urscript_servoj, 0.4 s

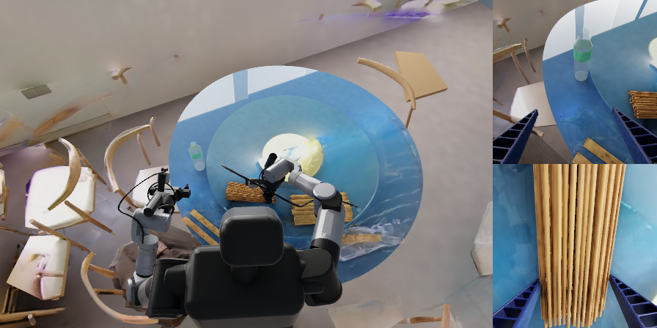R joints -77 -38 79 -62 -92 60 -136, 462 -117 15, 3 25 -97, 99 -11 0, 89. L joints -8 29 16 -138 33 83 81, 440 285 230, 82 -11 -56, -14 -99 0, 103. Camera -129 -11 1348, 50 -2 -86, -5 -100 -1
servoj([-1.3381, -0.6714, 1.3754, -1.0747, -1.5997, 1.0523, -2.3669]) # right
rq_move(35) # right
servoj([-0.1350, 0.5146, 0.2821, -2.4123, 0.5750, 1.4418, 1.4212]) # left
rq_move(0) # left

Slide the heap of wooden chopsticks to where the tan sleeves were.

servoj([-1.3468, -0.6749, 1.3973, -1.1163, -1.5769, 1.0745, -2.3917]) # right
rq_move(46) # right
